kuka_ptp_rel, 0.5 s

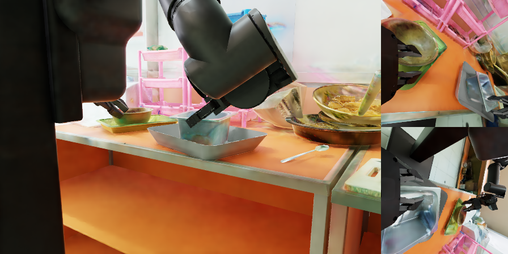R joints 30 -40 -3 -129 3 2 78, 224 -147 98, -6 80 -60, 98 18 13, 44. L joints 42 26 17 -137 -21 13 -56, 296 247 81, 52 -50 -69, -85 -38 -37, 41. Camera -483 -652 240, 79 58 -19, 59 -81 0

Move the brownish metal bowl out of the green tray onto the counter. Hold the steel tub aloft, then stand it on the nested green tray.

R: PTP_REL {A1 -0.18, A2 -0.06, A3 0.22, A4 -0.15, A5 0.23, A6 0.46, A7 0.04}
R: GRIP(0.0)
L: PTP_REL {A1 -0.04, A2 0.00, A3 -0.07, A4 0.10, A5 -0.09, A6 -0.05, A7 0.05}
L: GRIP(0.0)
